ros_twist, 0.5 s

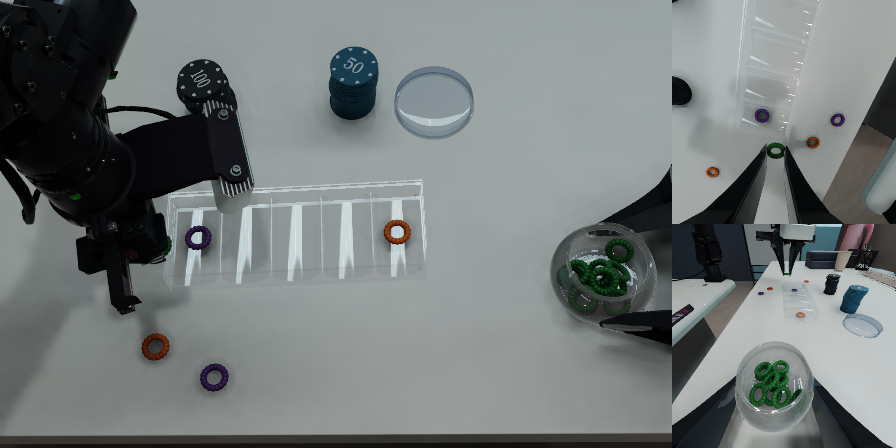R 291 -156 25, 1 94 -35, 100 -1 0, 74. L 312 185 61, 2 -16 -99, -97 -23 2, 20. Camera 5 3 685, 45 6 -89, 0 -100 -7

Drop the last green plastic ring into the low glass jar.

right_twist: {linear: {x: 0.000, y: 0.000, z: 0.000}, angular: {x: 0.00, y: 0.00, z: 0.00}}
right_gripper: {position: 0.033}
left_twist: {linear: {x: -0.012, y: -0.143, z: 0.011}, angular: {x: -0.38, y: -0.08, z: -0.02}}
left_gripper: {position: 0.000}
